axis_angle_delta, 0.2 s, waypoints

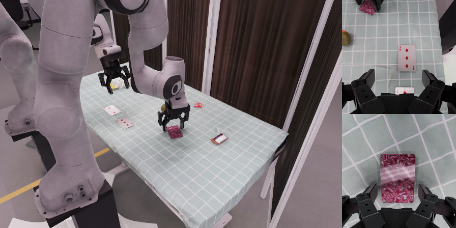R 439 -204 12, 0 0 -100, -93 38 0, 68. L 319 42 146, 1 -42 -91, -100 -3 0, 76. Camera -114 -869 679, 52 64 -56, 78 -63 0

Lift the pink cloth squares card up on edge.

right position: 0.2 -0.1 0.2; rotation: 0.25 -0.72 -0.64 0.7; gripper: 6.6
left position: 0.1 -0.1 0.1; rotation: 0.99 0.05 0.11 0.7; gripper: 7.6
